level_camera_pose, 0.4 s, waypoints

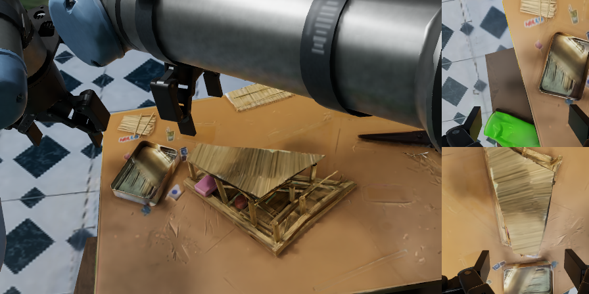R -96 553 571, 6 99 -9, -42 -6 -90, 76. L -295 589 573, 2 99 15, 99 0 -15, 88. Camera 714, -9 74 67, 99 13 0
R476638393506599491458494410076 L426647393502599515599500485088

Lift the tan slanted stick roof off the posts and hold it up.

R475660391496600491458490410076 L426647393502599514599500486088
